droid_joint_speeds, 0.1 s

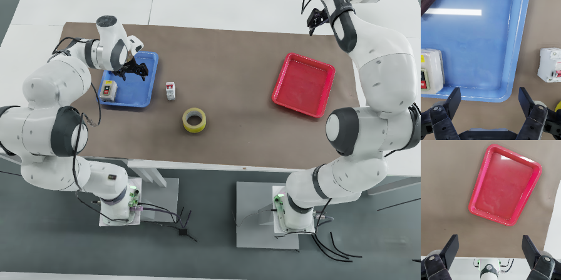R joints 0 0 -1 -86 -1 85 -1, 547 -411 386, -3 -1 -100, 2 -100 1, 88. L joints -10 -9 -2 -134 -2 126 -9, 481 355 130, -1 -1 -100, 4 -100 1, 84. Camera -183 -6 1142, 35 0 -94, 4 -100 2

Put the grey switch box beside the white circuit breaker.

[0.00, 0.00, 0.00, 0.00, 0.00, 0.00, 0.00, 0.01, 0.10, -0.06, 0.11, -0.08, 0.04, 0.05, 0.21, 0.05]
